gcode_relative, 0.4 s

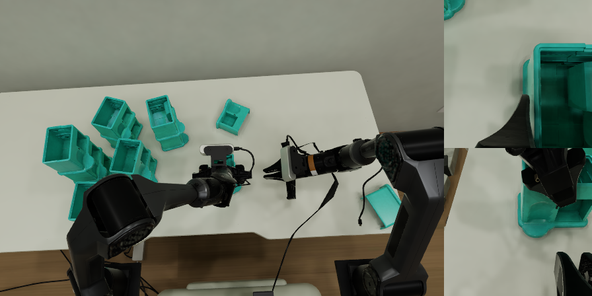R 279 -98 82, 0 86 -52, 100 0 0, 12. L 296 34 68, 50 1 -86, 1 -100 0, 71. Camera 25 8 852, 40 3 -91, -1 -100 -4

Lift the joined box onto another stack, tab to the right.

T1 G91 G1 X0.0 Y0.0 Z0.0 A0.0 B0.0 C0.0 S12.1
T2 G91 G1 X-0.5 Y0.1 Z0.0 A0.0 B0.0 C-0.2 S66.4
